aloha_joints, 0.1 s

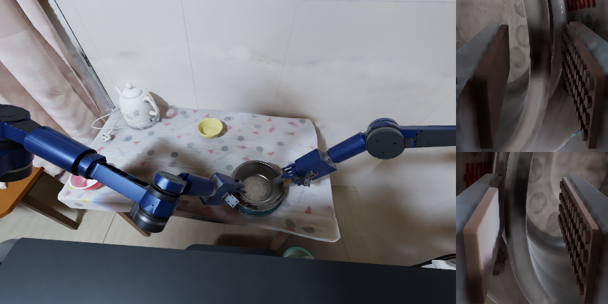R joints -19 33 -112 -77 -32 54, 380 -150 67, 1 58 -82, 0 82 58, 23. L joints 24 71 -113 -26 60 18, 330 -9 64, 37 -44 -82, -52 63 -57, 23. Torso joints 30. Base. Head 4 51. Camera 21 6 671, 62 5 -78, 7 -100 0
[0.420, 1.240, -1.970, -0.457, 1.046, 0.314, 0.30, -0.323, 0.582, -1.958, -1.343, -0.551, 0.940, 0.30, 0.030, 0.000, 0.000, 0.000, 0.070, 0.889]

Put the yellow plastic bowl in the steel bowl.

[0.419, 1.238, -1.978, -0.457, 1.047, 0.314, 0.32, -0.322, 0.577, -1.961, -1.337, -0.552, 0.940, 0.33, 0.030, 0.000, 0.000, 0.000, 0.068, 0.887]
